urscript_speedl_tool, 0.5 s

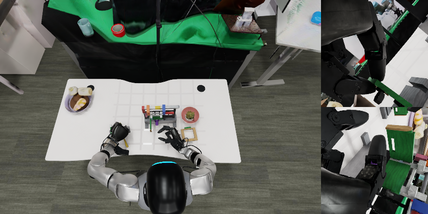R -24 979 271, -99 16 -5, -10 -30 95, 23, tips -8 72 127, 1 105 125, -44 50 62. L -265 1006 317, -33 78 53, -85 -1 -52, 7, tips -13 -80 123, -10 -95 122, -52 -47 58. Camera 1077, -2 91 42, 100 2 0

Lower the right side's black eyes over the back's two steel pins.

speedl(in_tool([0.002, 0.001, -0.022, 0.05, -0.01, 0.02]), a=5) # right
rq_move(187) # right
set_thumb([0.000, 0.000, 0.000]) # right
set_index([0.000, 0.000, 0.000]) # right
set_middle([0.000, 0.000, 0.000]) # right
speedl(in_tool([-0.020, -0.004, -0.020, 0.03, -0.01, 0.00]), a=5) # left
rq_move(255) # left
set_thumb([0.000, 0.000, 0.000]) # left
set_index([0.000, 0.000, 0.000]) # left
set_middle([0.000, 0.000, 0.000]) # left
